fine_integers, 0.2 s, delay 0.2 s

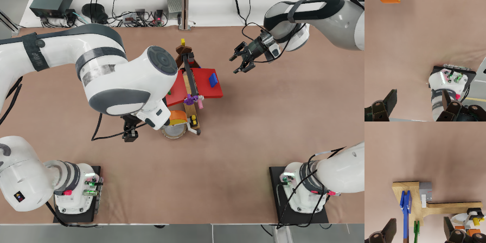R 531 -230 174, -13 63 -77, -98 -20 0, 70. L 147 226 348, -8 48 -87, -98 -20 -2, 69. Camera -53 19 934, 35 1 -94, 0 -100 -1
53114,-22985,17444,-20197,16422,7330,6982,14720,22596,34785,-21383,17365,5343,6913

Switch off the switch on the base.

done
